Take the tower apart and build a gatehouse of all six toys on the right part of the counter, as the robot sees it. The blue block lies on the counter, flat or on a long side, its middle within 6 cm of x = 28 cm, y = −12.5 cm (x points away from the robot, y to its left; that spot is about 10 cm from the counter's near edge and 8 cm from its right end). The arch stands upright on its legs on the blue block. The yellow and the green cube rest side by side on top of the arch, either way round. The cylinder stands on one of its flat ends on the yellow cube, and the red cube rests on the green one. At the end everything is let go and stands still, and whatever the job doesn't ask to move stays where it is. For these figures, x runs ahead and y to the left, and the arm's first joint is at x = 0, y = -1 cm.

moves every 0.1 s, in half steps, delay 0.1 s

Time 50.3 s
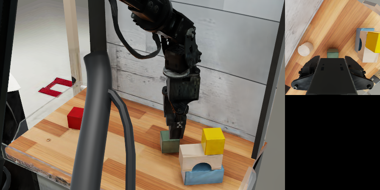C533 R512597375502600501493499600055

R490512499
R492506501
R492506501
R492504501
R492504501
R492504501
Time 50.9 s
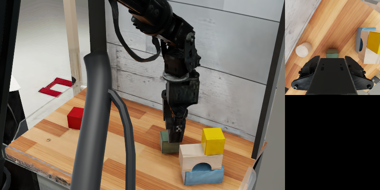C533 R511598375501600500493500600055

R494502501
hold
hold
hold
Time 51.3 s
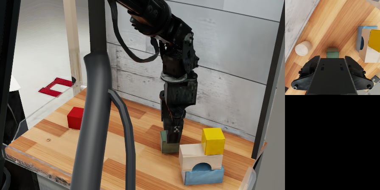C533 R510599375500600500493500600055

hold
R502510500
R500518498
R498516498
R498514498
R500514500
